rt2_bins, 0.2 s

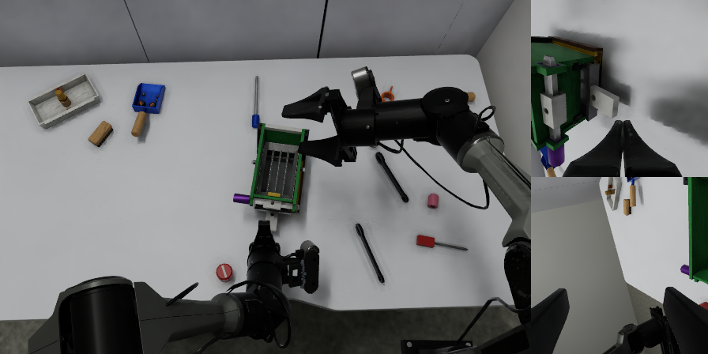R 355 -50 250, 18 91 -37, -25 -33 -91, 81. L 222 6 49, 65 -1 -76, -76 0 -65, 0. Camera 9 2 853, 40 0 -92, -1 -100 -1

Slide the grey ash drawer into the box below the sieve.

0 128 128 128 128 128 128 47 131 128 124 128 128 128 255
